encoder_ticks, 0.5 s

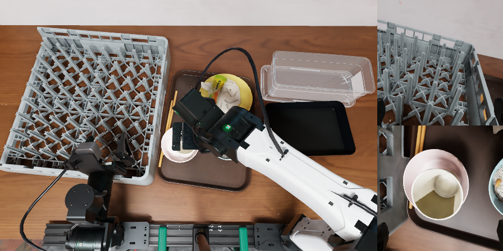R joints 49 93 78 -56 0 47, 247 23 168, 21 25 -95, 5 -97 -24, 91. L joints -1 1 1 -9 0 -13, 241 248 180, 99 1 -13, 4 -98 22, 91. Camera 60 35 792, 34 1 -94, 1 -100 0
2602,3108,2931,1415,2044,2581,91,2035,2056,2064,1950,2048,1900,91

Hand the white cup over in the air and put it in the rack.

2587,3173,2922,1411,2045,2564,40,2035,2056,2064,1950,2048,1900,91
